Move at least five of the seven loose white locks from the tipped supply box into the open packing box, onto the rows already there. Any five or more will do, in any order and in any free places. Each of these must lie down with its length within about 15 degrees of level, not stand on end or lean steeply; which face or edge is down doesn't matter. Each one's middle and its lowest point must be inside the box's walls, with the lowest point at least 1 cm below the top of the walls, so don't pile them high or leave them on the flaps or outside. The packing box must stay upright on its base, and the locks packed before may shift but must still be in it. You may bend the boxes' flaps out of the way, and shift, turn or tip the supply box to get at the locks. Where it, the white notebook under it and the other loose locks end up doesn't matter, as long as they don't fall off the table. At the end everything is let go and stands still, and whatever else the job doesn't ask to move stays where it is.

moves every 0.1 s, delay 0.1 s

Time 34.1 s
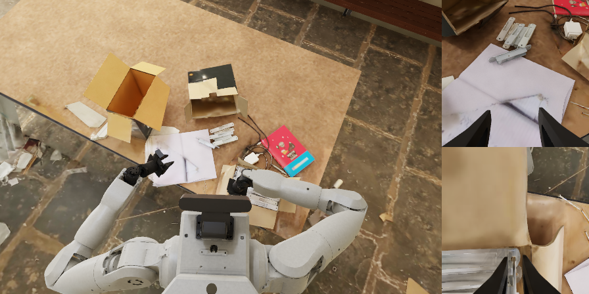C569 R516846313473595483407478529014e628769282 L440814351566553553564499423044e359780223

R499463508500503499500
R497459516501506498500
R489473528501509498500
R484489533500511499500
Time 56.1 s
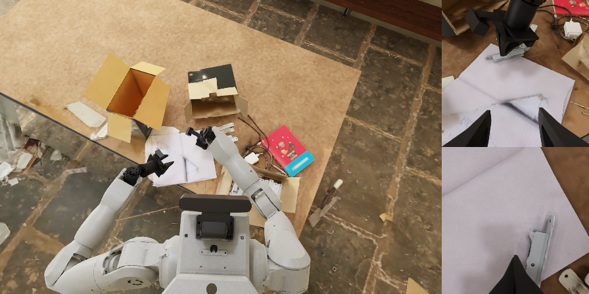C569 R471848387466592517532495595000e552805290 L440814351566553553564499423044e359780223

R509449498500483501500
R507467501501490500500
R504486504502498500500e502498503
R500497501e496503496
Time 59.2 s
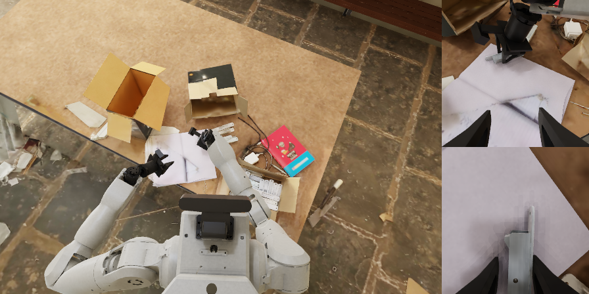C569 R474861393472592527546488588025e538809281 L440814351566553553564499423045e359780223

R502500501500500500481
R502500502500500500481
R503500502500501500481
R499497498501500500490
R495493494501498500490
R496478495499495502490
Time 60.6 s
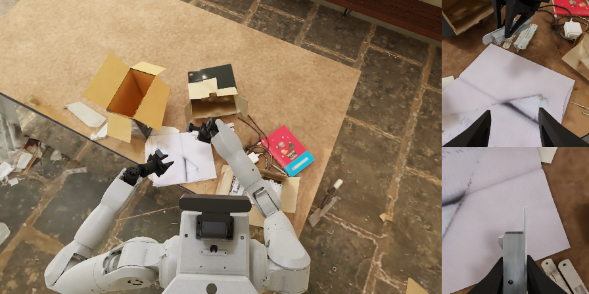C569 R473832388461591512517495598020e550804291 L440814351566553553564499423045e359780223

R502502500
R502503500
R502502500
R502502500
R502502500
R502502500
R502502500
R502502500
R502502500
R502501500
hold
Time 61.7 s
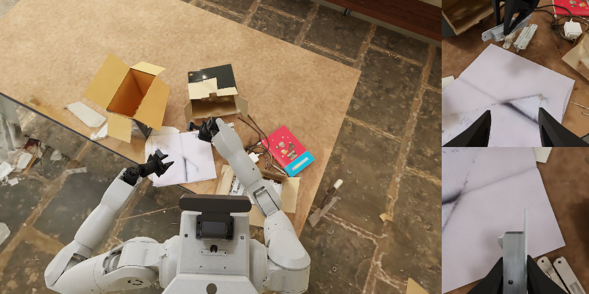C569 R474832388462592512517494598020e551804292 L440814351566553553564499423045e359780223

hold
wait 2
R506500486500494500490
R512499472500488500490
R516500467500487500490
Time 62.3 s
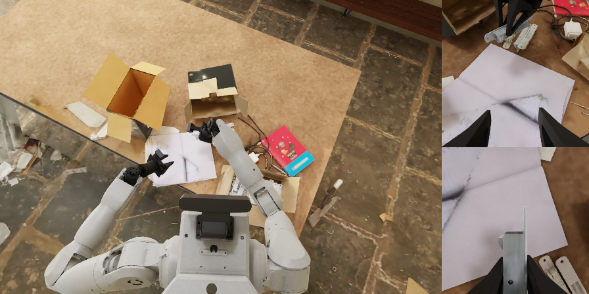C569 R475832385461592510512494599020e553805291 L440814351566553553564499423045e359780223

R519501469501488500490
R517500468501486500490
R515499468501487500490
R516500469501487500490
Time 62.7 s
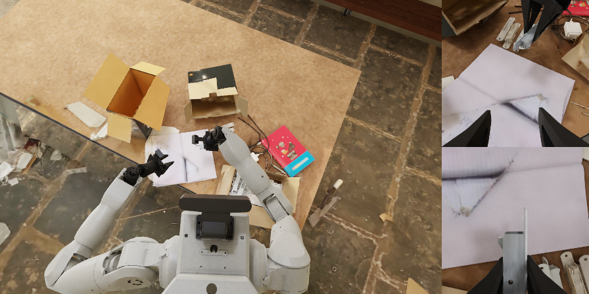C569 R481832372460592503493494600020e564807285 L440814351566553553564499423045e359780223

R517500467501486500490e539496493
R516500468500487500490e541492497
R521499471501487499490
R523495475503487500490
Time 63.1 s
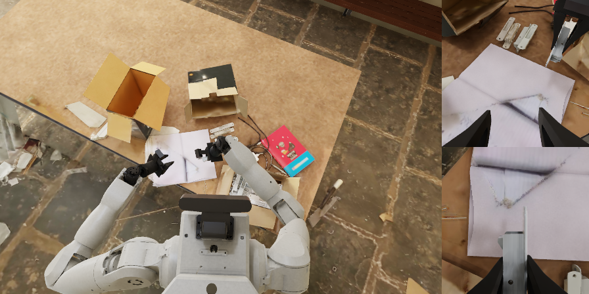C569 R485834357460592494474495596020e577807280 L440814351566553553564499423045e359780223

R518496473502488501490
R519499470500487500490e537487497
R521502467499486500490e542483499
R526500473501487499490
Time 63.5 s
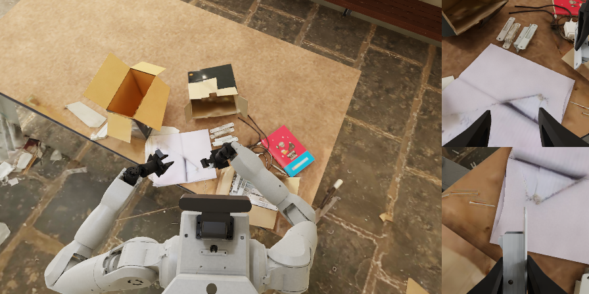C569 R492834344461591488456493590020e588804277 L440814351566553553564499423045e359780223

R529494484503488499490
R526496480502487500490
R524497476501487501490e535480497
R525499474501487500490e538476498
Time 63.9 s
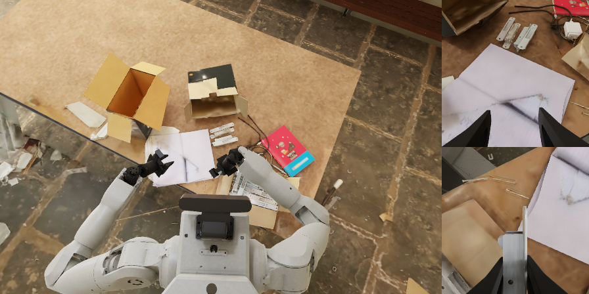C569 R501833336463592483441491580020e601798274 L440814351566553553564499423045e359780223

R532500475501486498490
R529495484502488500490
R527496481501487501490
R529499478501486500490e532474495
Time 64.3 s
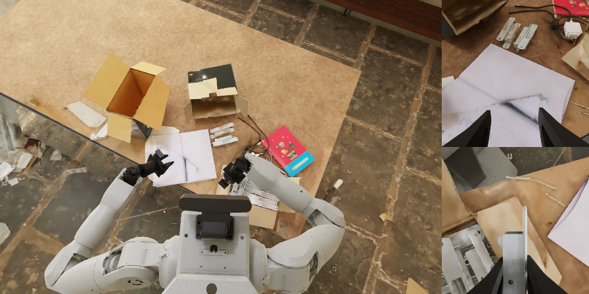C569 R511833326467592478427490567020e614791271 L440814351566553553564499423045e359780223

R528501481501488499490e531473497
R534501488501488499490
R536497498502487501490
R533499495501488500490
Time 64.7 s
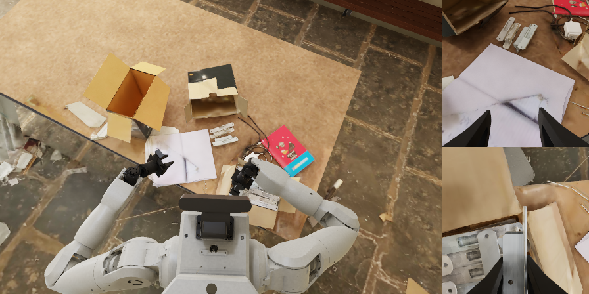C569 R523834317472592472415490552020e624783268 L440814351566553553564499423045e359780223

R532507497501489499490
R528511500501489500490e516481498
R524512501500492500490e513483500
R517512507501497499490
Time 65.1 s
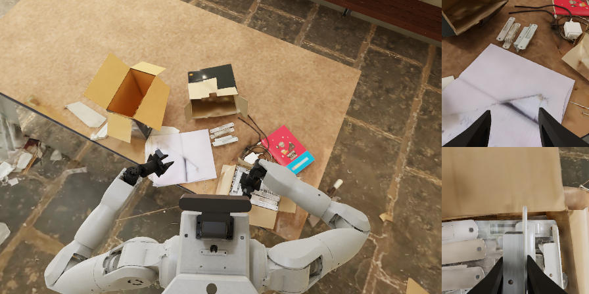C569 R533838314477592468408489537020e630777265 L440814351566553553564499423045e359780223

R507511511
R501512506
R497511503
R497509503
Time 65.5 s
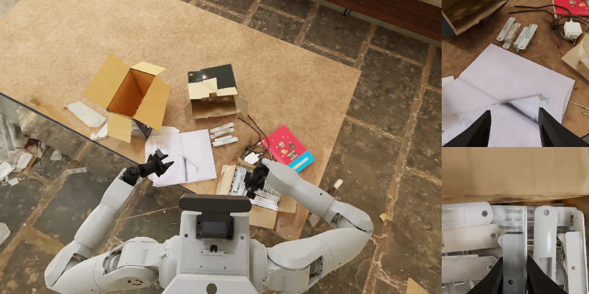C569 R538842317478592469407490536020e632775265 L440814351566553553564499423045e359780223

R498508503
R498507502e499499504
R498507502e499498505
R500507503
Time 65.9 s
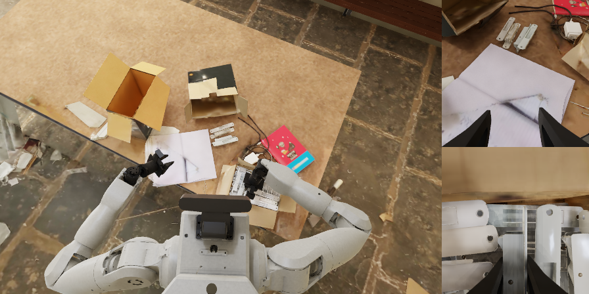C569 R537846316478592468407490536020e631776266 L440814351566553553564499423045e359780223

R500501508
R499499505
R497499503
R497498503
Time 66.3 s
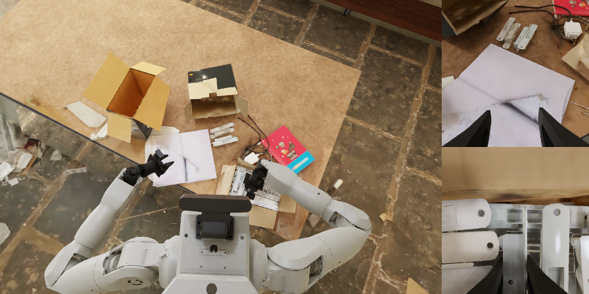C569 R538848317478592468407490536020e631776266 L440814351566553553564499423045e359780223

R497498503
R498498503
R498498503
R498499503
R498499502
R499499502
hold
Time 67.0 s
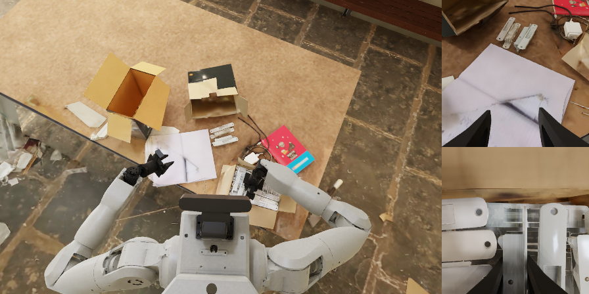C569 R538847317478592468407490535020e631776266 L440814351566553553564499423045e359780223

hold
R499500501500500501514
R499500501500500500512
R500500501500500500510
R499500500
hold
